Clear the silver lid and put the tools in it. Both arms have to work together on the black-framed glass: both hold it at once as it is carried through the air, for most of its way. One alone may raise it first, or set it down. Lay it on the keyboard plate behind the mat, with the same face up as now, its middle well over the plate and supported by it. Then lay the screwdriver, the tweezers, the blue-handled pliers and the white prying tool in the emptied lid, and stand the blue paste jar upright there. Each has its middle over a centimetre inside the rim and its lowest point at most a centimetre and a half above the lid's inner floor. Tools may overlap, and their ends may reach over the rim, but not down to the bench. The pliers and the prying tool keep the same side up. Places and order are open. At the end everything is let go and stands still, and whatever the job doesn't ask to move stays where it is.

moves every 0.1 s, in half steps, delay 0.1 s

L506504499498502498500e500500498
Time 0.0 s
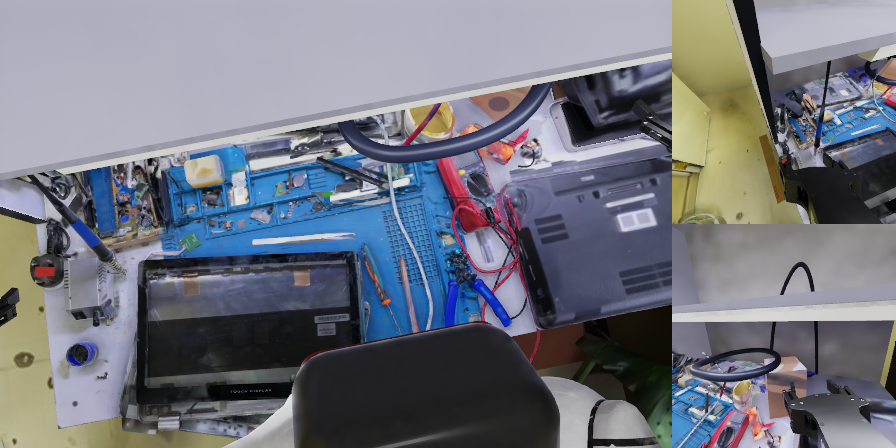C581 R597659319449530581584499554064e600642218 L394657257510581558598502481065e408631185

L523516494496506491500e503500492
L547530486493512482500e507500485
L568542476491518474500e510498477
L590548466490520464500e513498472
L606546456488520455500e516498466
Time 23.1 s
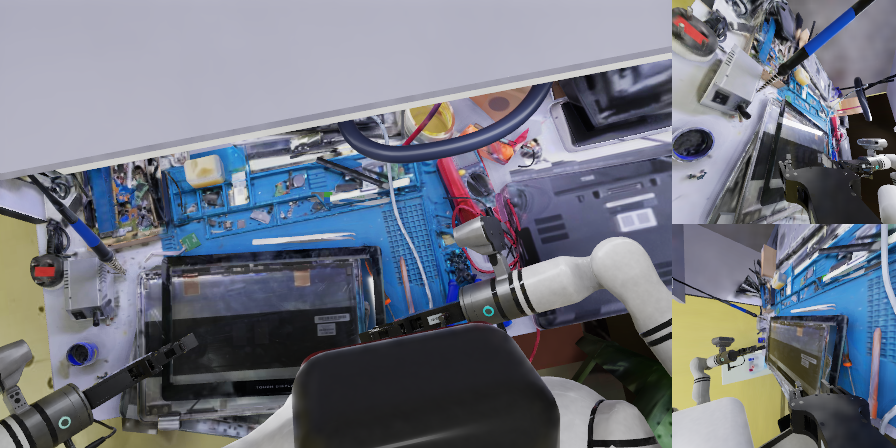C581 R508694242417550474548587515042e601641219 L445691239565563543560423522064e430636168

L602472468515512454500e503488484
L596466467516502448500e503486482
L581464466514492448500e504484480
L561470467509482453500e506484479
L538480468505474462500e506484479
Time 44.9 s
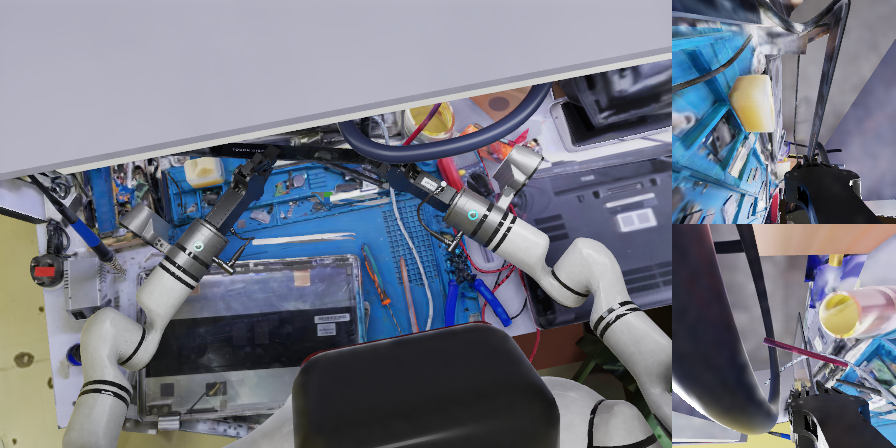C581 R506685307416508554503599490023e593646224 L475686309558507581498401511004e426647200

R521500484
R524500482
R519500485
R518500489 L504508509502498502497
R516498489 L509516516501498508497
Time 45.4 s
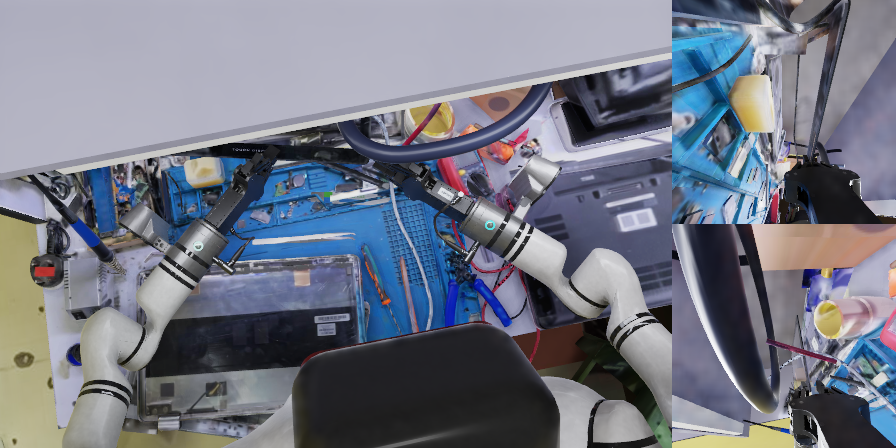C581 R511684304416508554503599489023e596645221 L475686309557508582498401510004e427647200

R519498487 L517518519501498508497e505504517
R519500487 L517516519500498510497
R518500489 L513516519499498508497
R511500494 L513514519
R504500499 L517516519498498502497
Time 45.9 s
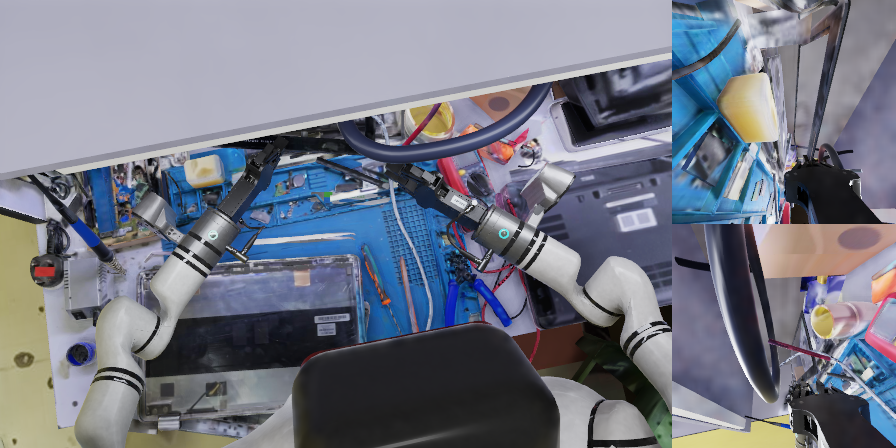C581 R515684301416508554503599489023e598643219 L477690314555512583507401510004e428648204

L519514520496498501497
L519514520496498501497
L515512517
L517508515492498490497
L519506516483498481497
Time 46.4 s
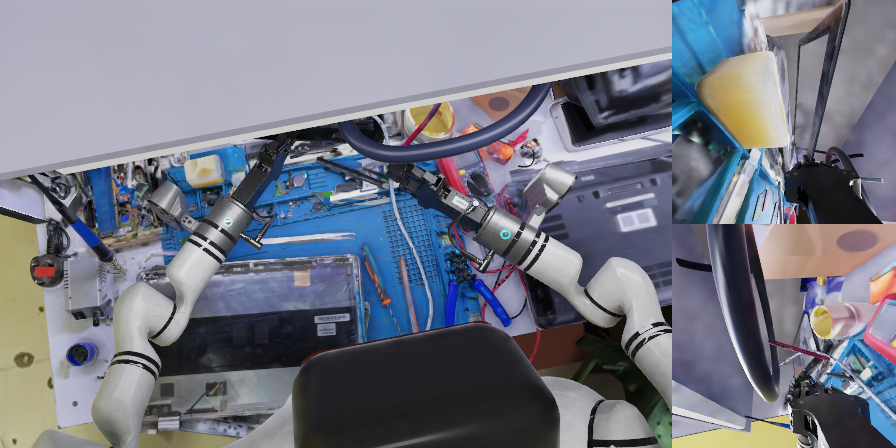C581 R515684301416508554503599489023e598643219 L481694319553515583507401513004e431649208

L515506509486500489527e483492515
L506506503491500504527
L494510501490500508520
L492512499490500508500
L494514499490500510500
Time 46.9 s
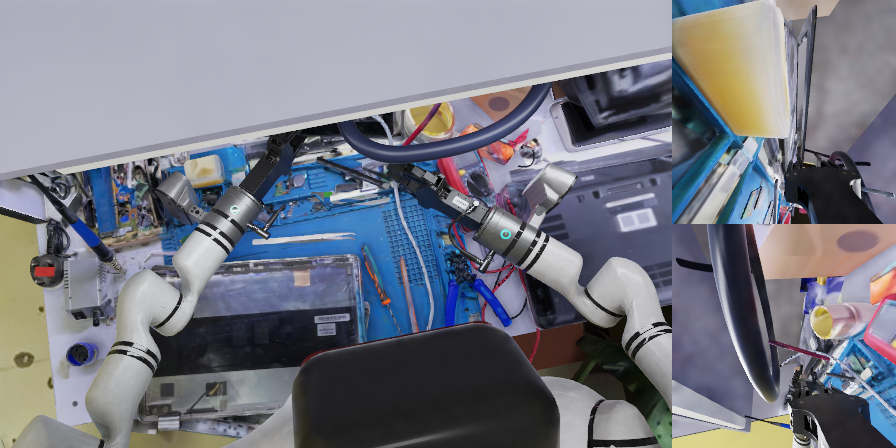C581 R515684301416508554503599489023e598643219 L484694321554521582503403523029e428648211

L496512497490500510500
L496512497490500510500
L494512499490502510500
L496512499490502510500
L494510499490500508500
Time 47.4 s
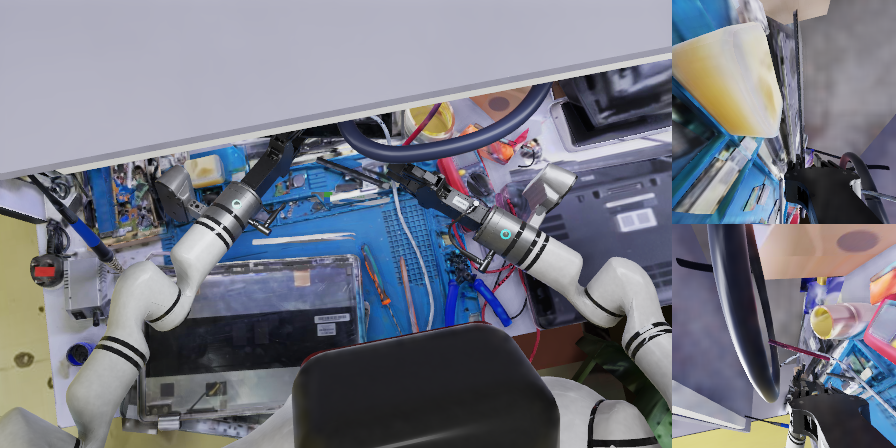C581 R515684301416508554503599489023e598643219 L484696320552532579512406531029e422645213

L494510499490500508500
L494512499490500510500
L494510501490500510500
L496510499490500510500
L494510501490500512500
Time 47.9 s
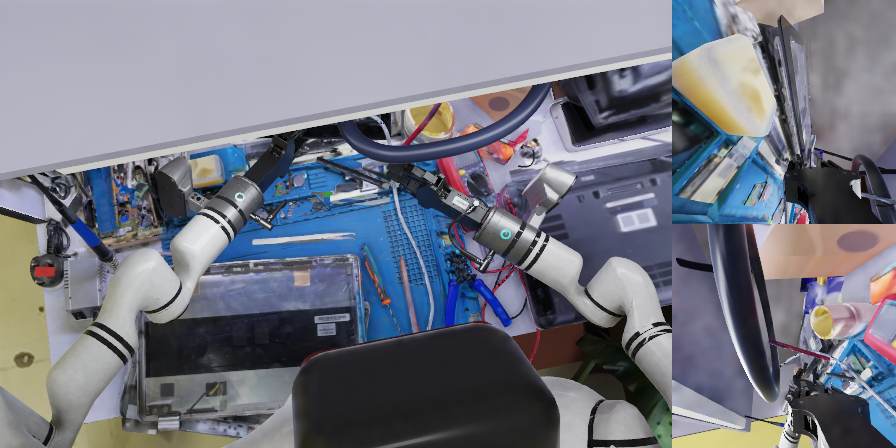C581 R515684301416508554503599489023e598643219 L484698320550543575519410539029e416640219

L494512501488500512500
L494510501488500512500
L494510501488500512500
L494510501488500512500
L493510503490500512500
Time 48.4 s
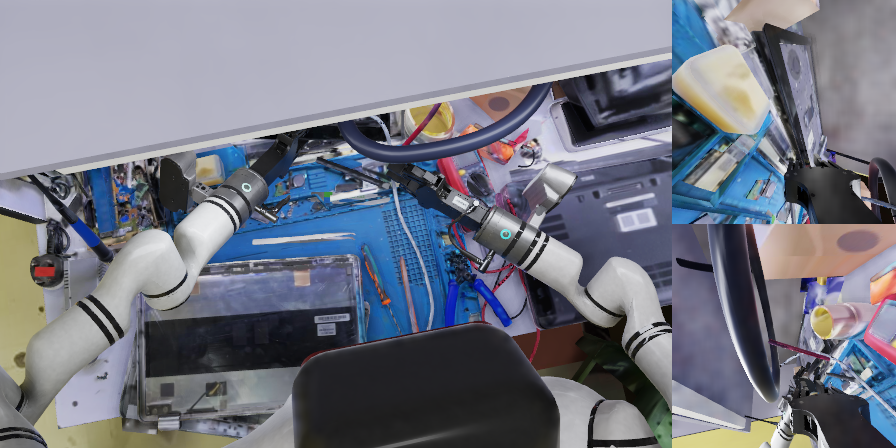C581 R515684301416508554503599489023e598643219 L484701320546555569528417548029e412632229

L493508503490502512500
L494508501488500512500
L489504492493500507500
L490502480
L487506481
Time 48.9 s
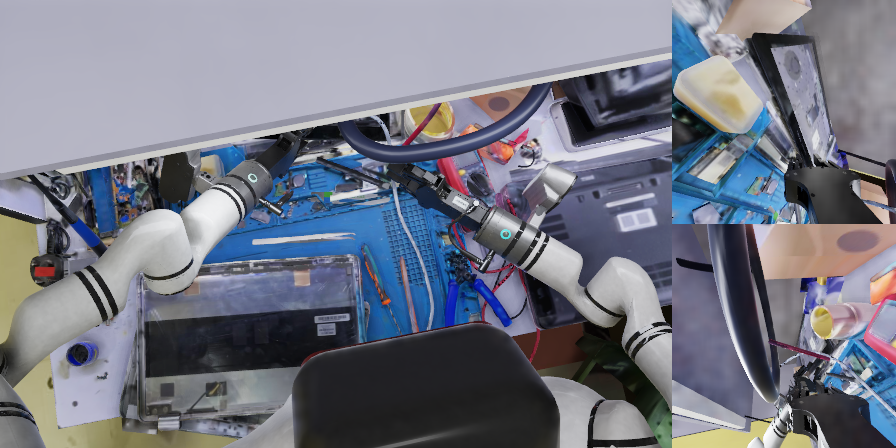C581 R515684301416508554503599489023e598643219 L484701318542564564535423554029e411624238

L487506481
L485504481
L485504481
L488504490
L491500494e496504487
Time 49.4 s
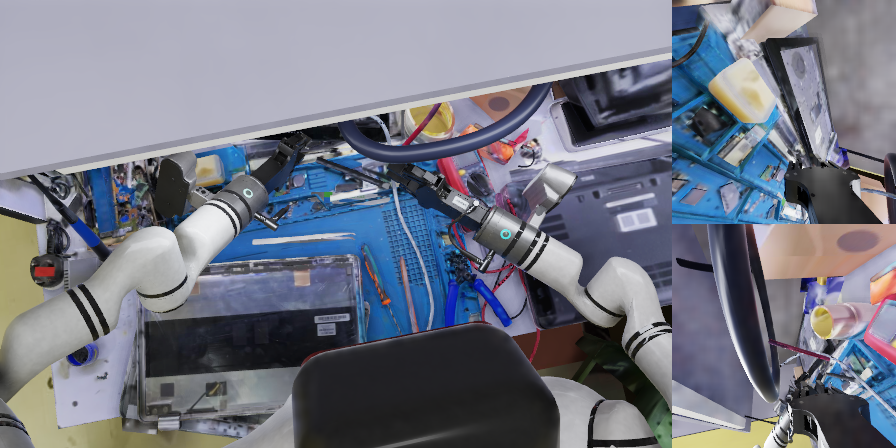C581 R515684301416508554503599489023e598643219 L483701314543564564535423554029e408625234

L491494494
L492494490
L491494492
L491496494
L491496494
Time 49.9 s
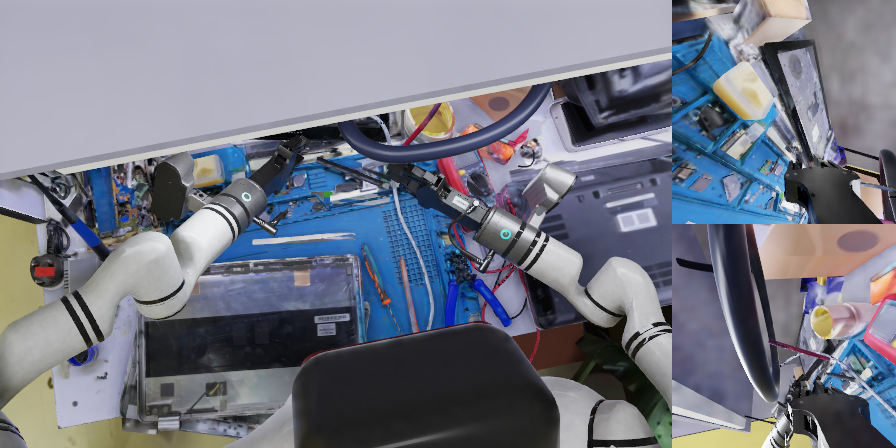C581 R515684301416508554503599489023e598643219 L483699312543564564535423553029e407625233

L491500496
L492500497500496500528
L492500497500496500528
L495500495498498500518e496494501
L495498495e495490505
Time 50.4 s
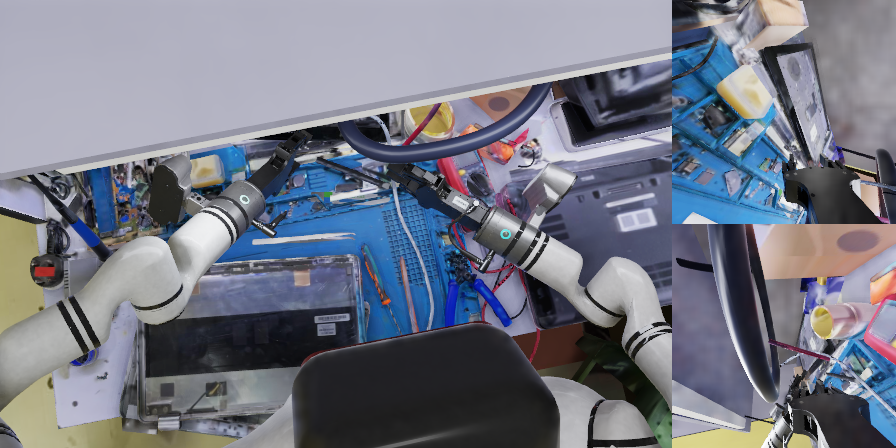C581 R515684301416508554503599489023e598643219 L482697311542564565534423554055e406624232

L492498499
L494498499
L494498497
L495500495
L492500497
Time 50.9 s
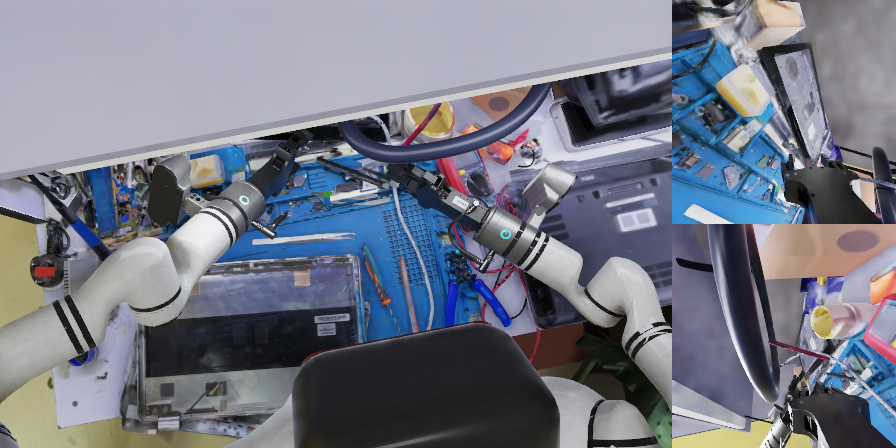C581 R515684301416508554503599489023e598643219 L482695311542563565534423553057e405623232

L492500497
L492500497
L492500497
L492500497
L492502499
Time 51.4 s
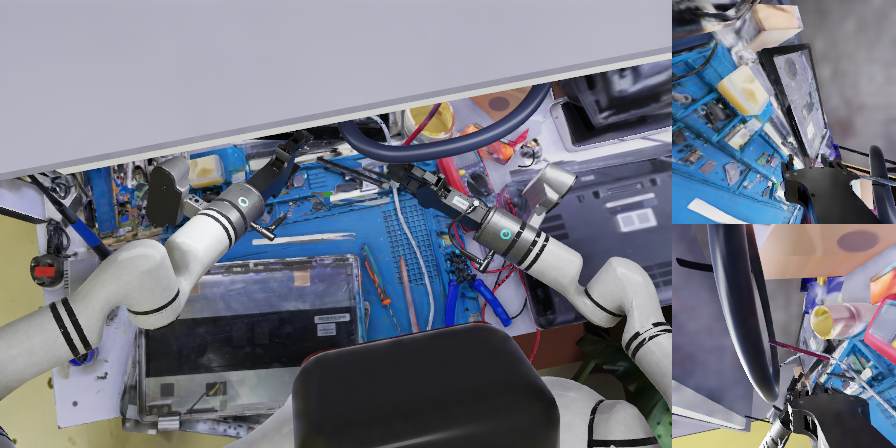C581 R515684301416508554503599489023e598643219 L482694310542564564535423553057e405622232

L494504499
L494504499
L494504499
L494504499
L494504501
L494504501
L494504501
L494504501
L494504501
L494504499
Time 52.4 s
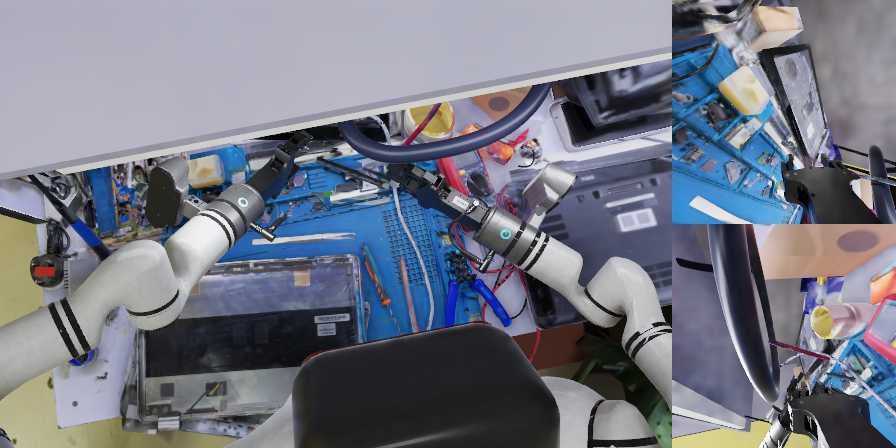C581 R515684301416508554503599489023e598643219 L482694310542564564534423554057e405622232

L496504499
L496502499
hold
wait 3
L498494500502500498500e496496497
L492476499505502495500e484484489
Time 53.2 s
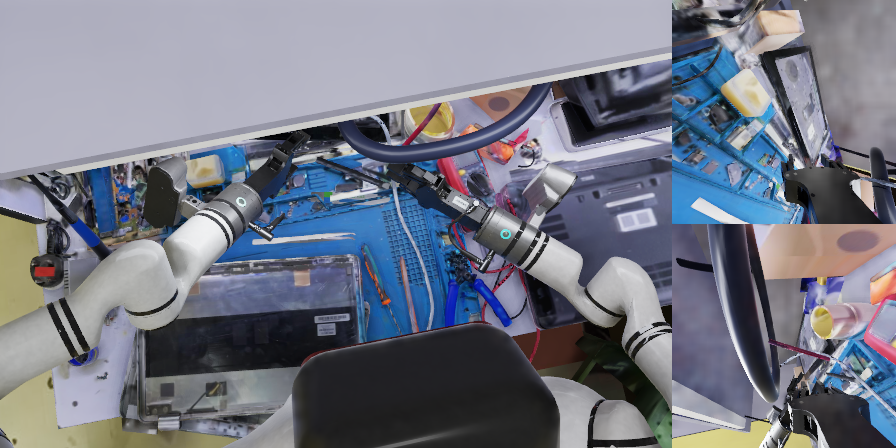C581 R515684301416508554503599489023e598643219 L481694310542564565534423554057e404621231

L485452491510508492500e468468474
L478438478512512488500e454452461
L478436453508518487500e450436452
L480446419501526492500e451424446
L483460391493530495500e458418441
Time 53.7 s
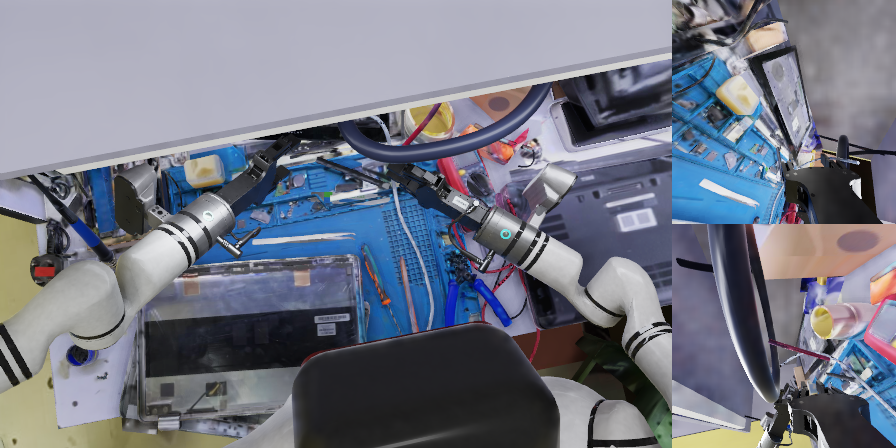C581 R515684301416508554503599489023e598643219 L479680302556554563530416546057e396610224

L480480368484532501500e468416443
L478496358477528504500e477418449
L472506365476526508500e486430455
L474510387476518508500e494446464
L480508431486512510500e498466479
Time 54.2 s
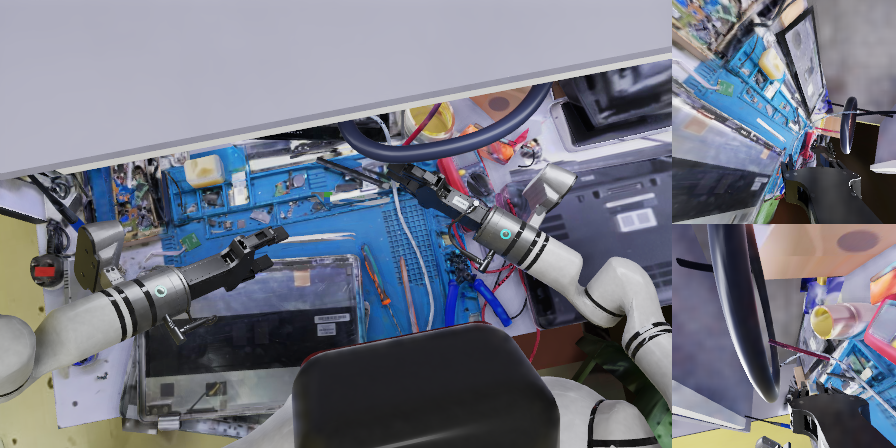C581 R515684301416508554503599489023e598643219 L475677269568563537541425552057e389592212

L491504472497506506500e499486492
L497502495
hold
hold
hold
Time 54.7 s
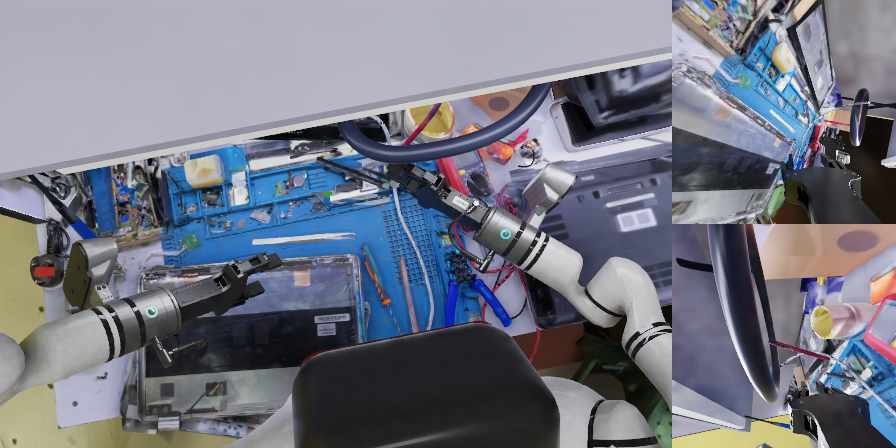C581 R515684301416508554503599489023e598643219 L473677263568566532545428553057e389587209

L487510494497504504500e500494502
L452534475491510515500e501482504
L400560455484514532500e503464507
L345576435477518547500e505452505
L297572422471520558500e508446503
L267552418468514563500e510444502
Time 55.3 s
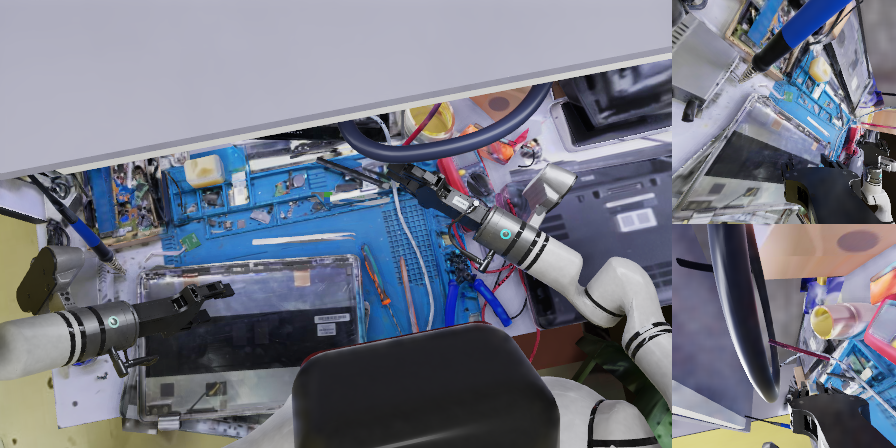C581 R515684301416508554503599489023e598643219 L449690252551585515566451557057e389581210

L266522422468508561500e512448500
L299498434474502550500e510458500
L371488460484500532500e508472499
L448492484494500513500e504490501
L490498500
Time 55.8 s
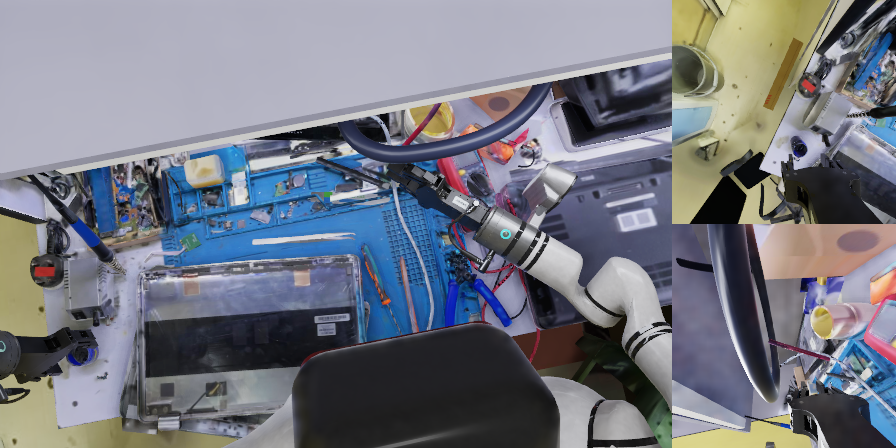C581 R515684301416508554503599489023e598643219 L403694236513599493580494560057e391571210

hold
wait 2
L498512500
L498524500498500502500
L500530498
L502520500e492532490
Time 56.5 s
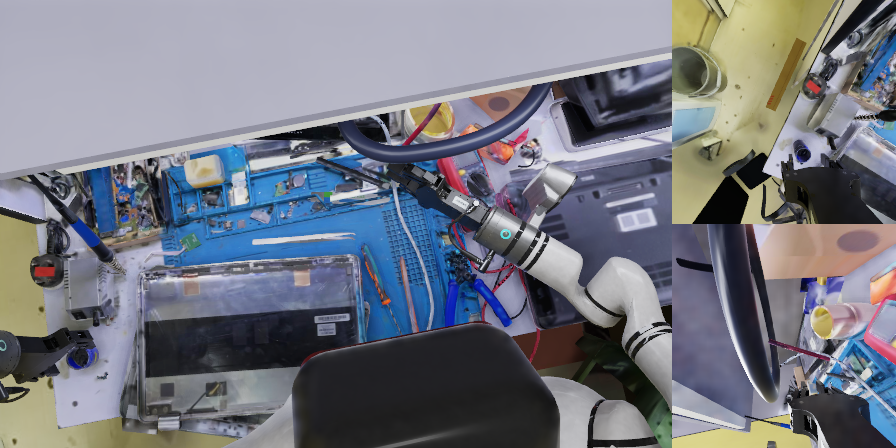C581 R515684301416508554503599489023e598643219 L402697235512599491580496560057e391573211

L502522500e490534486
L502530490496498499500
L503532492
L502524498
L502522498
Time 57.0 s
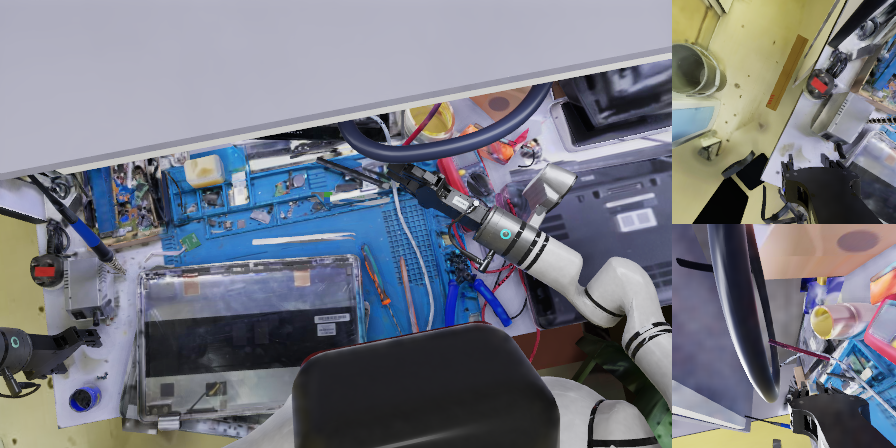C581 R515684301416508554503599489023e598643219 L402703235512599491579496561057e389580211

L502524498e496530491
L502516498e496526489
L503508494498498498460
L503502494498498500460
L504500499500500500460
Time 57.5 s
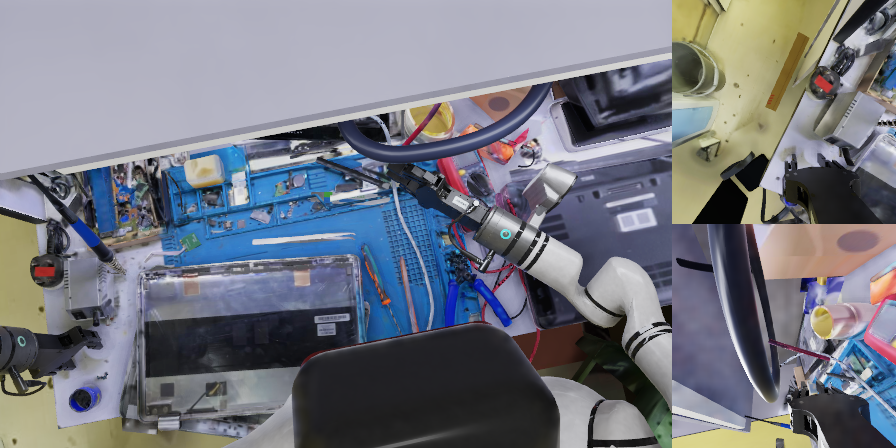C581 R515684301416508554503599489023e598643219 L402707235512599490579496561035e389584210

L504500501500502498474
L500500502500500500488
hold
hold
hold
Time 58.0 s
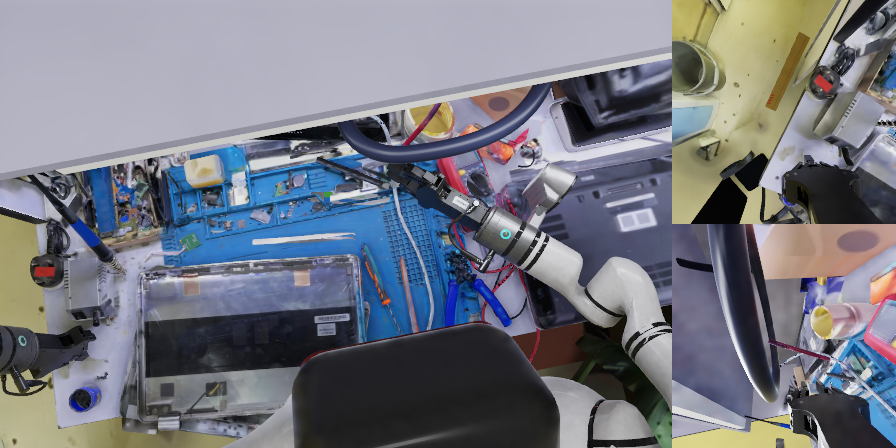C581 R515684301416508554503599489023e598643219 L402706235512599490579496561000e389584210

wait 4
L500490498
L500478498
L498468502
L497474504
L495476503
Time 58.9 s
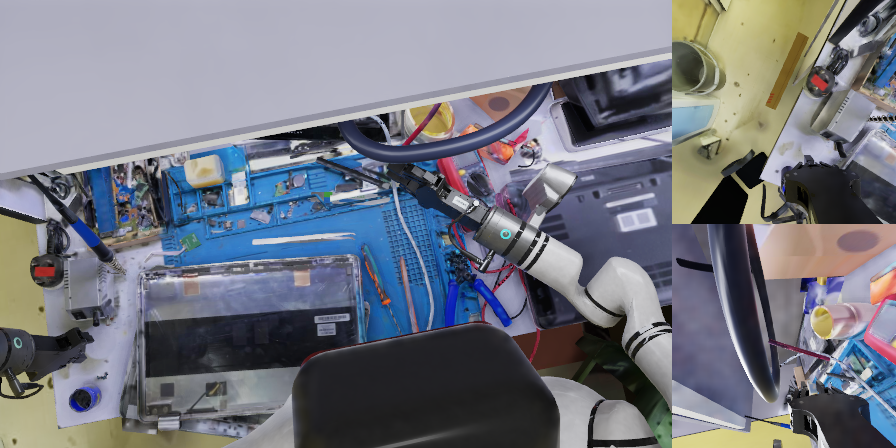C581 R515684301416508554503599489023e598643219 L403703235512599490579496561000e389581209

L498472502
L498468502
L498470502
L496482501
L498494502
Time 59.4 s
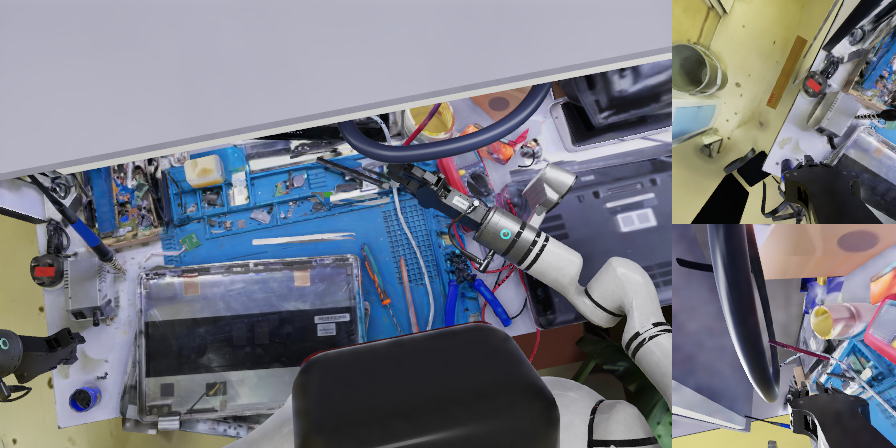C581 R515684301416508554503599489023e598643219 L403696235512599490579497561000e390576208

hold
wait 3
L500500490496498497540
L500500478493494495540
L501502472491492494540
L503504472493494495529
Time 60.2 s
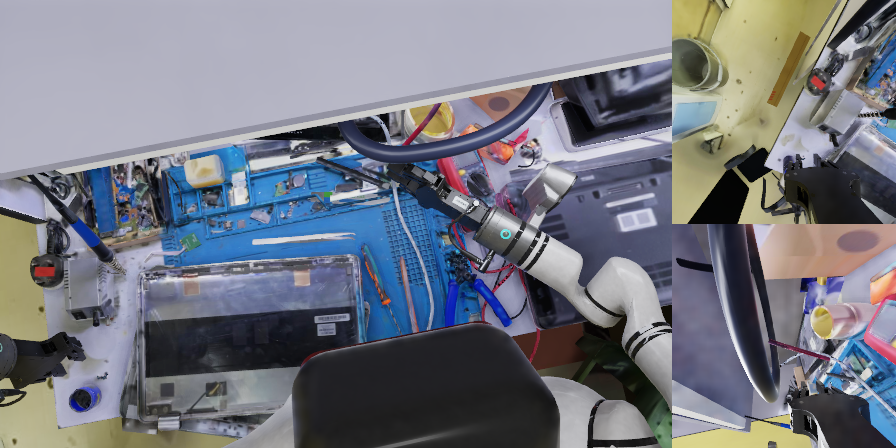C581 R515684301416508554503599489023e598643219 L402696232514598487578497563035e390576207

L504504476493496495516
L503502484494496497506
L505502487496496497500
L505502483495496495500
L504500480495496495500
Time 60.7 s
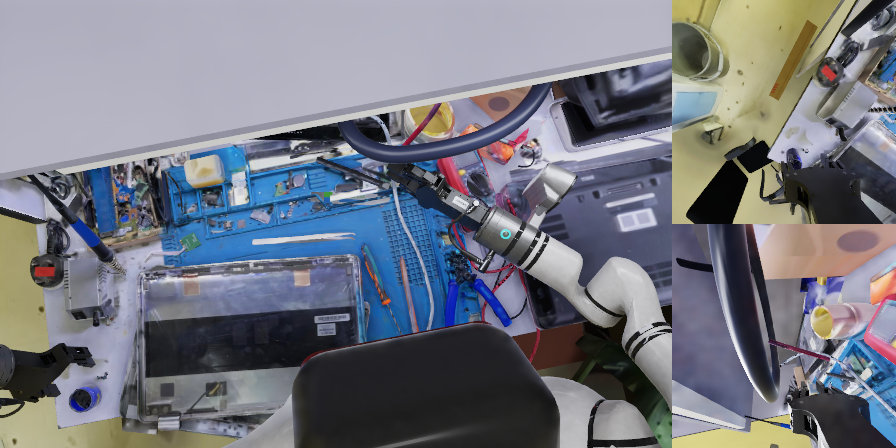C581 R515684301416508554503599489023e598643219 L403696228518597483575497566057e390577207

L505500485496496497500
L505500487496496497500
L503500486496498497500
L501500486496498497500
L502500488496496497500
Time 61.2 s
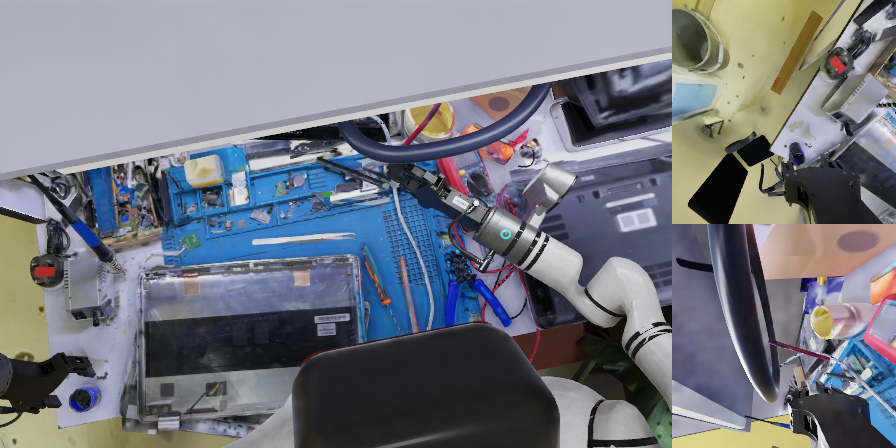C581 R515684301416508554503599489023e598643219 L403696225521596481574497567057e389577206

L504500489
L504502491496498497500
L504502491
L503502492
L503500492498498498500
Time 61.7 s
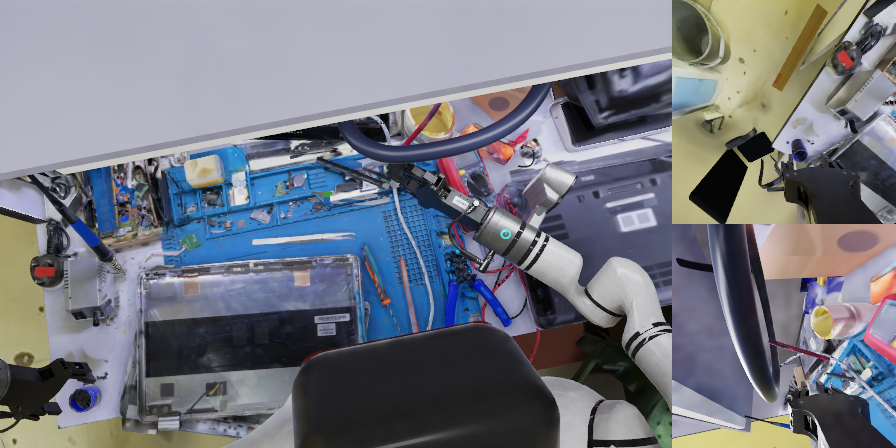C581 R515684301416508554503599489023e598643219 L404696223522595479573498569057e389578206

L501500492
L502500490496498497500
L502500490
L503500492
L503500492498498498500
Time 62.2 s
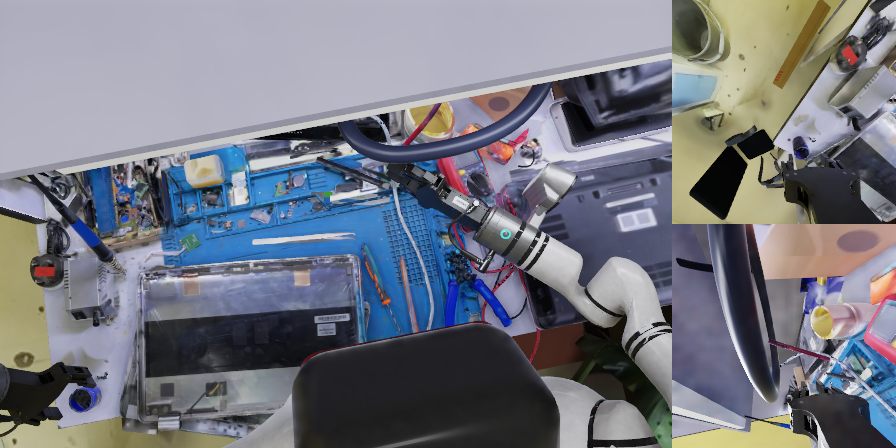C581 R515684301416508554503599489023e598643219 L404696221524594478572498570057e389578205

L501500492
L501502492498498500500
L503500494
hold
hold
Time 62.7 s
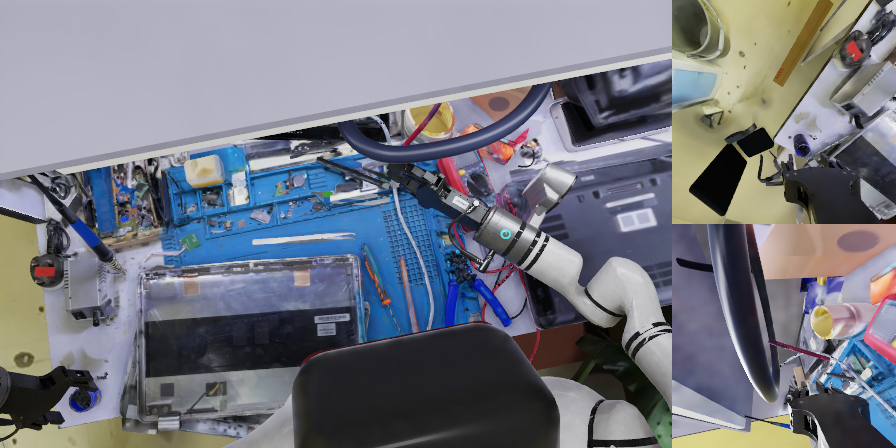C581 R515684301416508554503599489023e598643219 L405696220525594477571498570057e389578205

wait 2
L498512498498496498500
L501524496498492498500
L505532495498492498500
L504522499
L504520501500498500500
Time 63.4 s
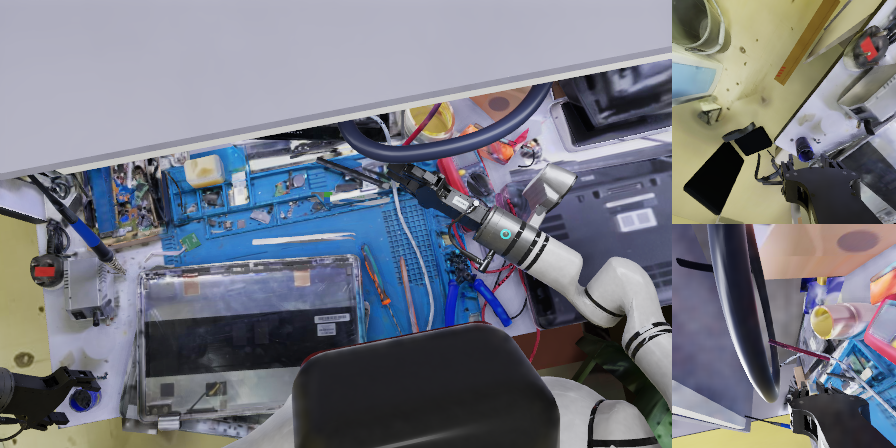C581 R515684301416508554503599489023e598643219 L405700219527594477568498573057e389582205

L502526500500496500500
L502528498
L502524498
L502522498
L500514500500500500460
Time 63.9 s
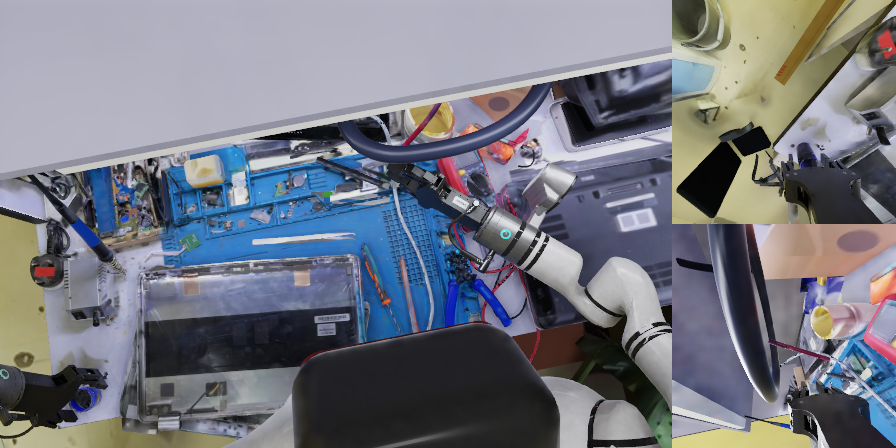C581 R515684301416508554503599489023e598643219 L405705219527594478566498575057e388586206

L502506498500500500460
L500502500500500500460
L500502500500500498466
L500502500500500498466
L502502500500500500466
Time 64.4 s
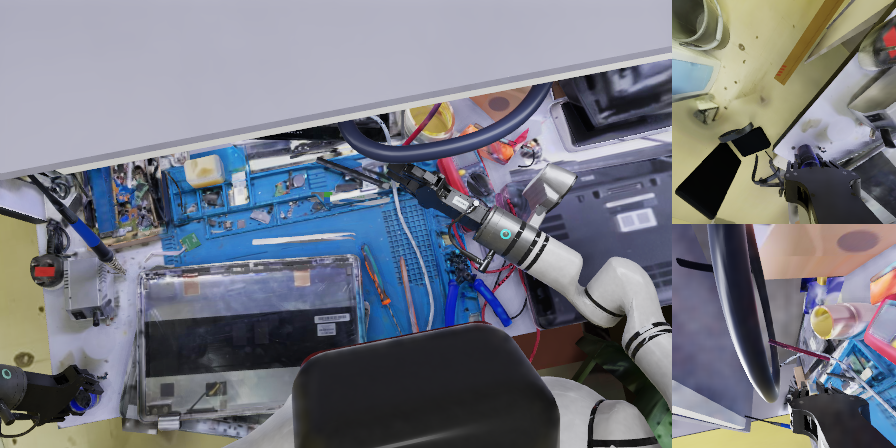C581 R515684301416508554503599489023e598643219 L405706219528593478566498575034e388587206

hold
hold
hold
hold
L502490500
L502478500
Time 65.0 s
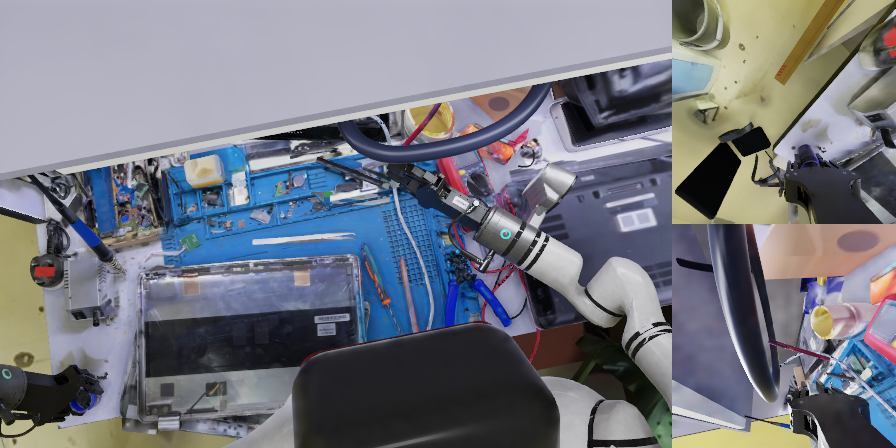C581 R515684301416508554503599489023e598643219 L405706219528593478566498575034e388587206

L498470502
L497476504
L498476502
L500472502
L498468502
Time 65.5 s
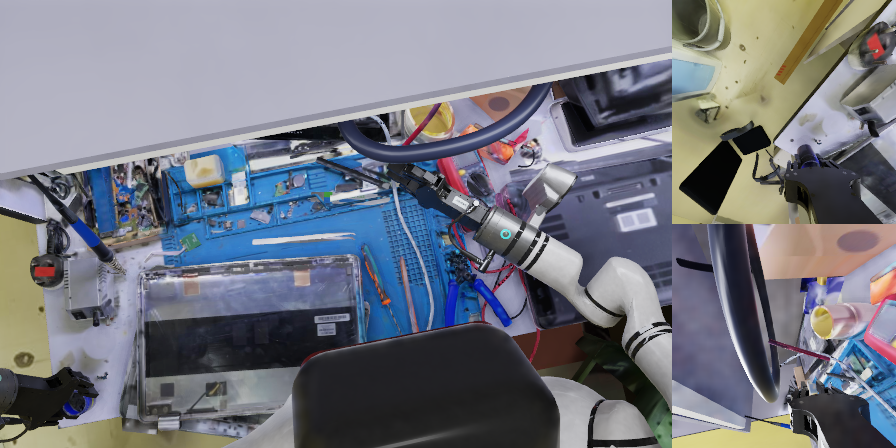C581 R515684301416508554503599489023e598643219 L405700219528593478567498575034e389582205

L498470502
L498484502
L500494502
hold
hold
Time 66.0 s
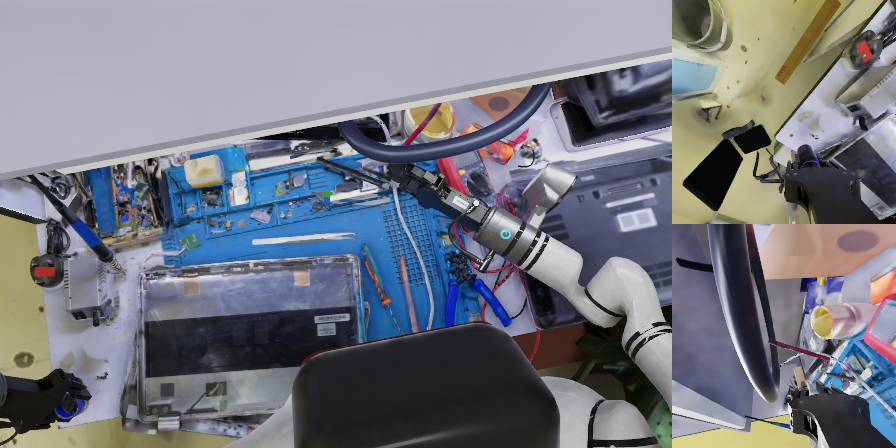C581 R515684301416508554503599489023e598643219 L405696219528594478566498575034e389579205

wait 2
L513502506500504498490e499506506
L542506514497512493490e497520518
L577510524494526491490e495542536
L599512535496538491490e498556553
L602512541499544496490e504560566
L589510545502546500490e511558571
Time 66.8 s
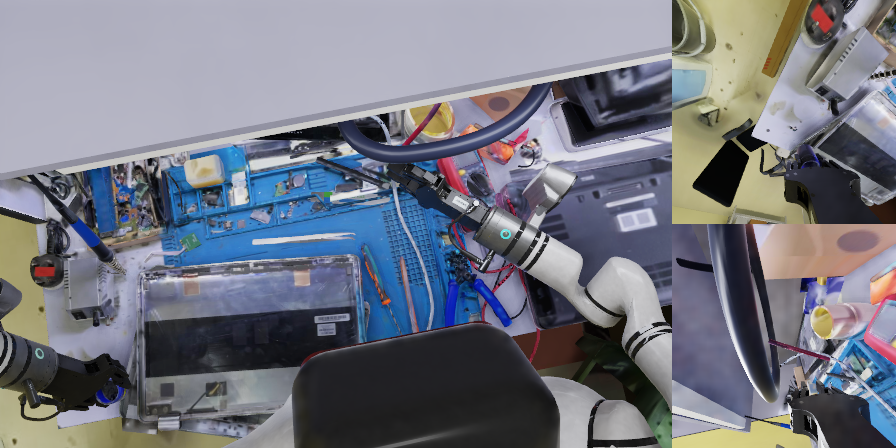C581 R515684301416508554503599489023e598643219 L420697224527591469579498561034e389586212

L574506550508544503490e516552568
L556504547511534504490e518540556
L535502531508520503490e514524535
L514502513504508503490e507512516
L503502505
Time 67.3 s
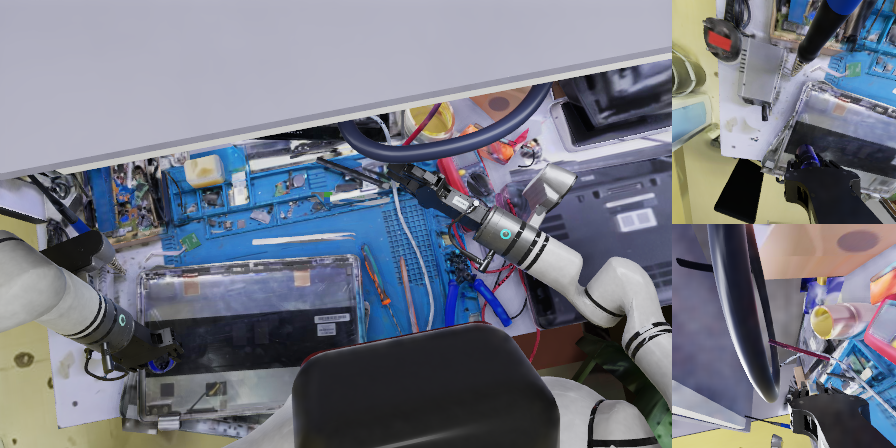C581 R515684301416508554503599489023e598643219 L435698234515594468592498538034e392596225

hold
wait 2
L502510500500502498490
L502516500
L502516498
L502512498
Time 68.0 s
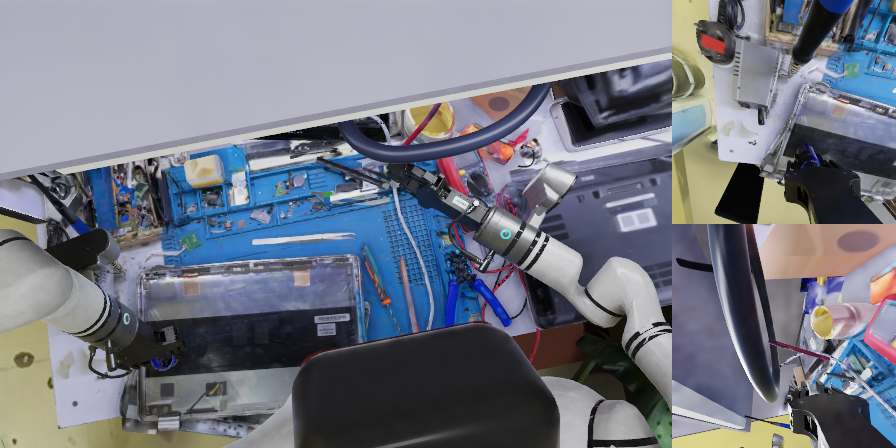C581 R515684301416508554503599489023e598643219 L435700234515594469593498537034e392597225

L502510498
L500508498
L500504498498500500520
L500502498498500500520
L502500498500500500517
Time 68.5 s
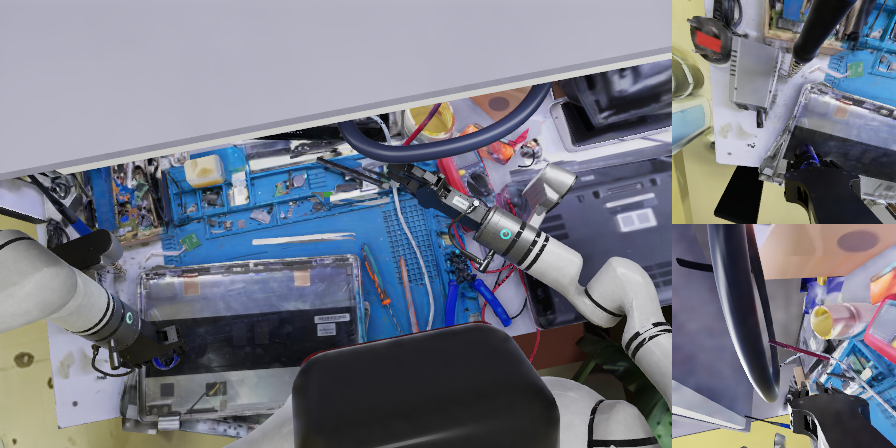C581 R515684301416508554503599489023e598643219 L435702234515594468593498537043e393599226

hold
hold
hold
hold
L498490500
L498476500
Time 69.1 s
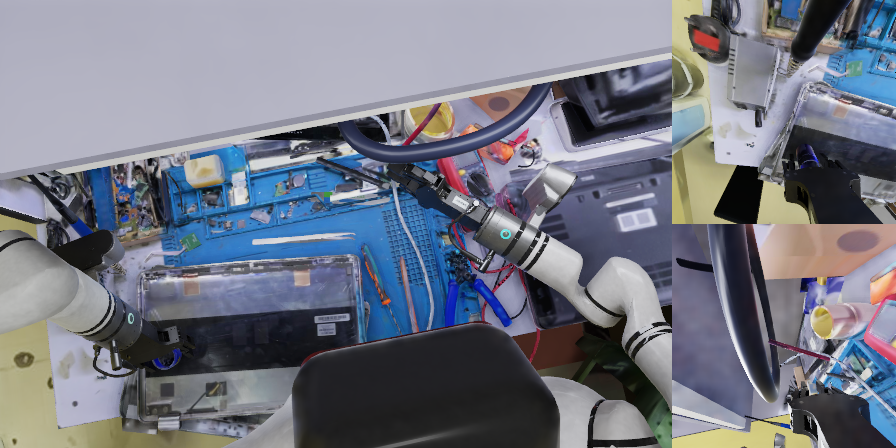C581 R515684301416508554503599489023e598643219 L435701234515594468593497536053e393599226

L500470500
L500470500
L498470500
L498478502
L500488502
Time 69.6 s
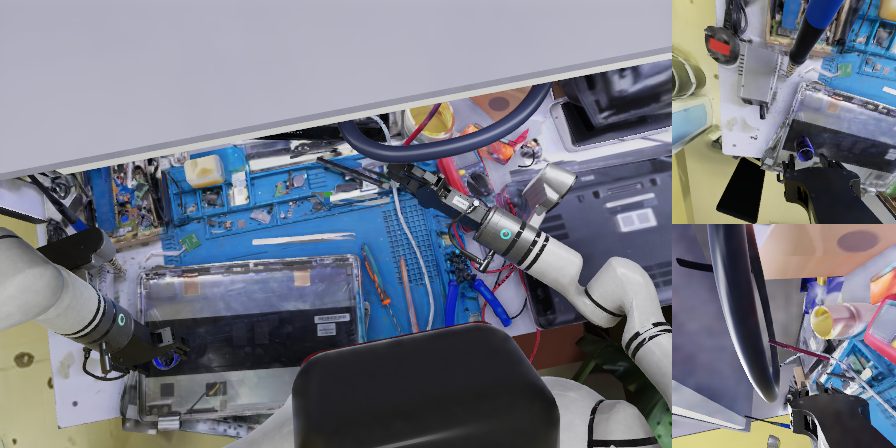C581 R515684301416508554503599489023e598643219 L435695234515594469593498536053e392594225

L502496500
hold
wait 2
L474476497498498502500e494484487
L422424492493498505500e486450457
L388380481491496506500e486422434
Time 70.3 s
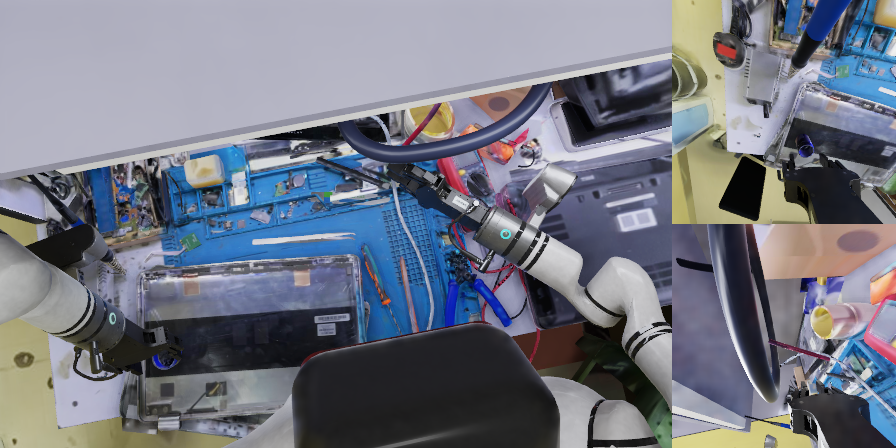C581 R515684301416508554503599489023e598643219 L431690234514593467593498536053e391591223

L413392476493496503500e492430442
L461448483e499464471
L491490492
hold
hold
